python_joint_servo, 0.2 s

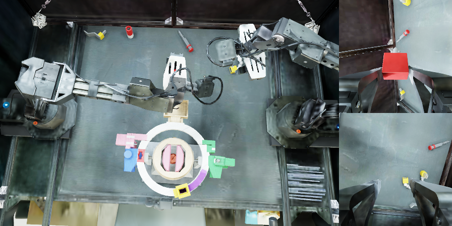R joints -24 -23 16 1 80 -36, 115 -196 283, 11 26 -96, 96 21 16, 43. L joints -6 23 -19 50 86 -4, 121 -11 248, 76 -10 -64, -63 6 -77, 40. Camera -254 -10 1008, 27 1 -96, 4 -100 0
right.servo_j([-0.420, -0.398, 0.271, 0.021, 1.399, -0.633])
right.gripper.move(0.043)
left.servo_j([-0.104, 0.405, -0.331, 0.876, 1.504, -0.070])
left.gripper.move(0.040)

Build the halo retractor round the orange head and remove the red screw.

right.servo_j([-0.465, -0.247, 0.187, 0.002, 1.339, -0.971])
left.servo_j([-0.186, 0.295, -0.280, 0.870, 1.461, 0.215])
left.gripper.move(0.000)
